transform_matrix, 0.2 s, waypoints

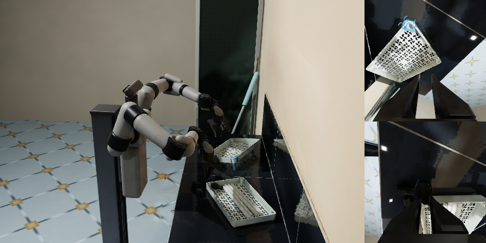R 387 45 59, -2 0 -100, 93 38 -2, 16. L 424 295 173, 3 13 -99, -89 -44 -8, 25. Base. Camera 500 -1552 925, -14 93 -34, 99 15 0
right matrix: -0.376 0.927 -0.018 0.387 0.927 0.376 0.002 0.045 0.008 -0.016 -1.000 0.059; gripper: 0.016
left matrix: 0.451 -0.892 0.027 0.424 -0.886 -0.444 0.134 0.295 -0.107 -0.085 -0.991 0.173; gripper: 0.025
base: 0.000 0.000 0.000

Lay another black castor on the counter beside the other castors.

right matrix: -0.370 0.929 -0.020 0.386 0.929 0.370 -0.001 0.044 0.006 -0.019 -1.000 0.038; gripper: 0.010
left matrix: 0.452 -0.892 0.026 0.424 -0.886 -0.445 0.134 0.295 -0.108 -0.084 -0.991 0.173
